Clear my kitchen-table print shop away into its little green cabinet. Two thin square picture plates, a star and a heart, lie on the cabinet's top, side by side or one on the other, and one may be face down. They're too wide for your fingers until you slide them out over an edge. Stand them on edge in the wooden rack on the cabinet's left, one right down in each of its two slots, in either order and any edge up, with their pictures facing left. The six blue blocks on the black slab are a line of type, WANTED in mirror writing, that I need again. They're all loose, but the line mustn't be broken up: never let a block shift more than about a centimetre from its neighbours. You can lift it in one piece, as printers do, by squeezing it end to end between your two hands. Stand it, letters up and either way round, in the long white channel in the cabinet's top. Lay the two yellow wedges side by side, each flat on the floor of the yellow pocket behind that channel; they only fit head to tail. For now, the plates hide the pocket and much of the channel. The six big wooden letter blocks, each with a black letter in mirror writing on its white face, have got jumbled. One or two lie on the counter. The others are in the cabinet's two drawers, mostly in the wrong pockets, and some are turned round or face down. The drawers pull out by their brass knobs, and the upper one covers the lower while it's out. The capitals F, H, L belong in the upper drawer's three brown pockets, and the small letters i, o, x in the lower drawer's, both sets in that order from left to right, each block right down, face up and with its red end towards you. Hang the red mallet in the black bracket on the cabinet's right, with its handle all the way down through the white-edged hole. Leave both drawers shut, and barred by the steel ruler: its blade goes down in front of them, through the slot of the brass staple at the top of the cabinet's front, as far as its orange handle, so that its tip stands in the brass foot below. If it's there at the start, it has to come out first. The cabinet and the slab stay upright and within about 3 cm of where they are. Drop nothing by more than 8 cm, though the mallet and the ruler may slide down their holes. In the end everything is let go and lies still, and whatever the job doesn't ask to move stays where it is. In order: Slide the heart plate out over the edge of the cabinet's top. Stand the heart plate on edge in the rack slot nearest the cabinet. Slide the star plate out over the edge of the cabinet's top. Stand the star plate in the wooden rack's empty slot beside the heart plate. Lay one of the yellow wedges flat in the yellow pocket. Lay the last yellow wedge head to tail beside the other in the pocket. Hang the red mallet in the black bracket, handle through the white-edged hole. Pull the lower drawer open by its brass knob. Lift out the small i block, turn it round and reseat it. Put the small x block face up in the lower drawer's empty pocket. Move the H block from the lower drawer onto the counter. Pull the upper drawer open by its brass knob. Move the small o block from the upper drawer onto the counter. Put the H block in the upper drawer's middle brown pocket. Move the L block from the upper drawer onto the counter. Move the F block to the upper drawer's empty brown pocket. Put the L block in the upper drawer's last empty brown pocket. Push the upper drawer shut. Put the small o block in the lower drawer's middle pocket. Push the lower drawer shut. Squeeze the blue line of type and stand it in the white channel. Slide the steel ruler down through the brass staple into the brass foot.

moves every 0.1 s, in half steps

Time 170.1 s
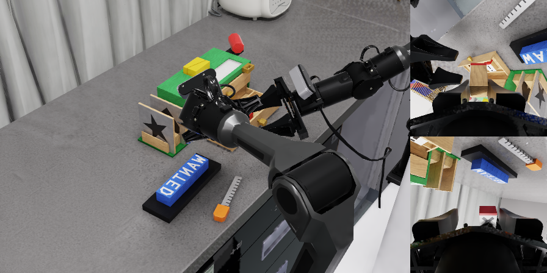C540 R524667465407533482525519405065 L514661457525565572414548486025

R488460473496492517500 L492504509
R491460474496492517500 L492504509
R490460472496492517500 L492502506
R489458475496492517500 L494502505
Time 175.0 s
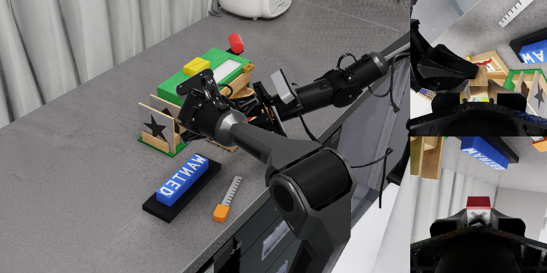C540 R512664458406524477527518405033 L513662459525565572414549485033

L500500500500500500512
hold
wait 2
L496490485
L492478472
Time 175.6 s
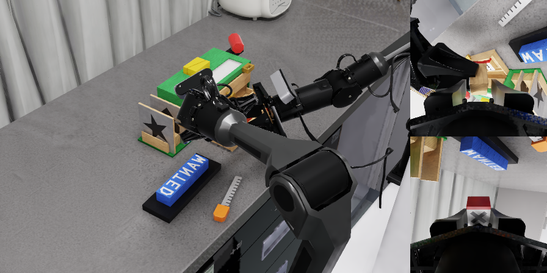C540 R512665458406524477527517405033 L512661458524565572414549485039

L489466462
L492460457
R510484521500506500490 L483482446495492507500
R519472541499512496490 L474506438493482514500
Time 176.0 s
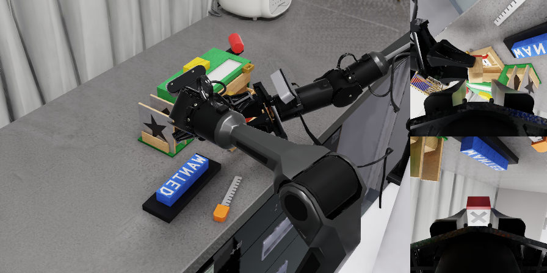C540 R513664459406525478527517405033 L508656451521565573414548482039

R527462561498518494490 L465524430490474516500
R529458569495522494490 L460534427489470517500
R529460572492524494490 L454532426488466520500
R528462573491524492490 L451530426487466522500
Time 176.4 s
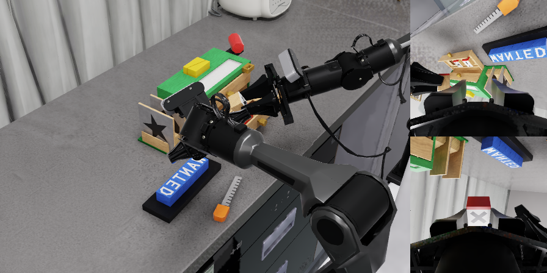C540 R518657470405528488517515403033 L503659440502569572414538466039

R528466573492524491490 L451528426487466522500
R527470576492526491490 L448530426487466522500
R529476578491526489490 L447530424488464523500
R529480578490528488490 L445530426488464523500
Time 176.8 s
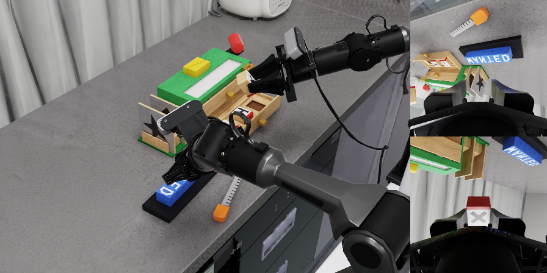C540 R522652482405532500504512401033 L497662428482572567418527449039

R530486579488528486490 L445530426488464523500
R528492581488530486490 L445530426489466525500
R528502583490530485490 L445532426489466525500
R527508585490530482490 L447532427489466525500
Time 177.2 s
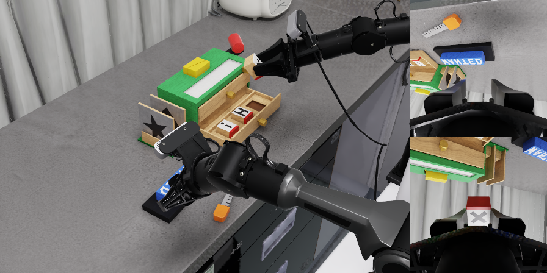C540 R527650495409539513488506401033 L491666417463572559427517434039

R525520583489530478490 L445536431489466525500
R526528580487530475490 L443536433488466526500
R523544574484528472490 L443540435488466526500
R518560571483528467490 L443542438488466526500
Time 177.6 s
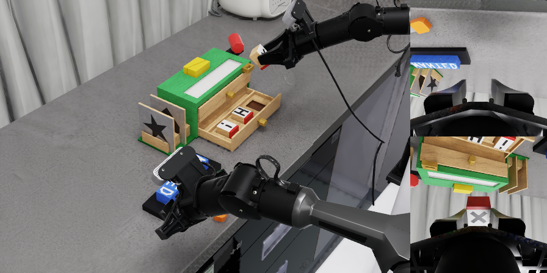C540 R532652508417550525473503404033 L485673407447570548439508421039

R514574564480526464490 L454528458491478521500
R513580559478526461490 L465510477493490516500
R514584551478524458490 L474498491493498514500
R513586544478522458490 L478496495493500514500
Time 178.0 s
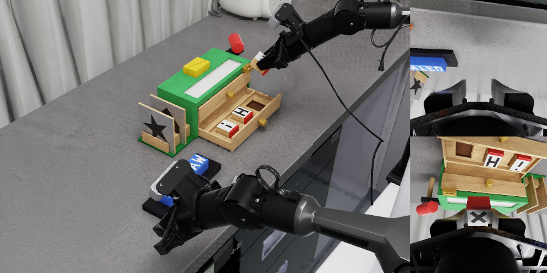C540 R533663516432567528461499408033 L483676403441569543446506416039

R514588538477520457490 L481496495492502512500
R513590534477520457490 L481496495492502512500
R515590527476520455490 L485500497495502509500
R515588521476518455490 L490502501497502505500
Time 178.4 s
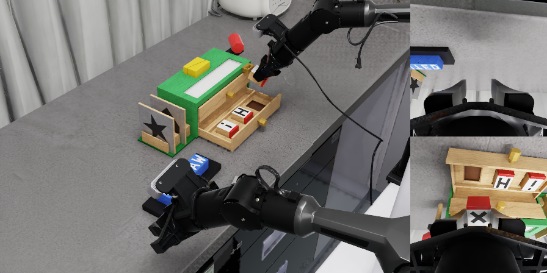C540 R533675521450583526452498412033 L481675403438567542445502416039

R519566513482514466490 L494504500
R521558509483512470490 L497504500
R521552506484510472490
R521550506484510472490
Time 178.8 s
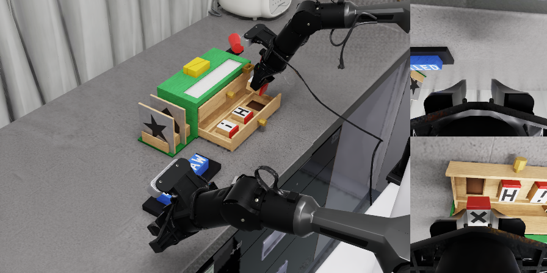C540 R533683523461590521448498414033 L481675403438566542444500417039

R524544504487510475490
R527538501488508476490
R527532501489508478490
R528530500489508478490
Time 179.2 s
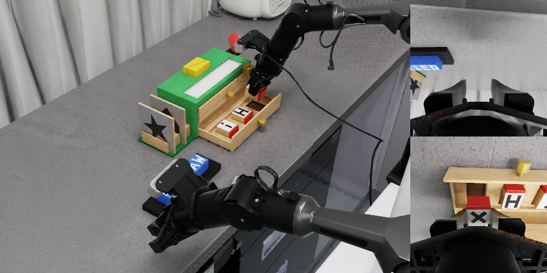C540 R532688524468593518446498416033 L481675403438566542444500417039

R528530500490508479490
R530530498490506479490
R530528498490506479490
R530522496492506481490
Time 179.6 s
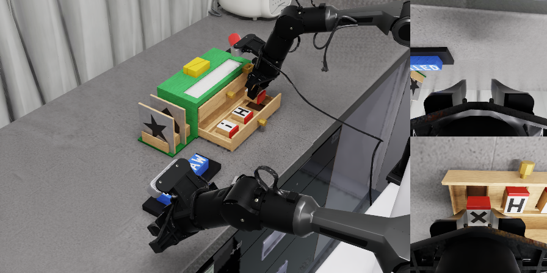C540 R532691525472595517444499417033 L481675403438566542444500417039

R532516494493506482490
R532512494493504485490
R532510494494504487490
R532510494494504487490
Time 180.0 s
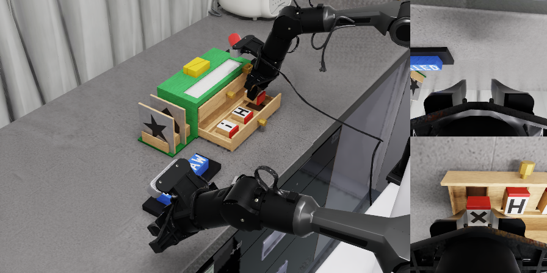C540 R532691525474595516444498417033 L481675403438566542444500417039

R532510494494504487490
R527508495495504488490
R520506496498502491490
R513504497
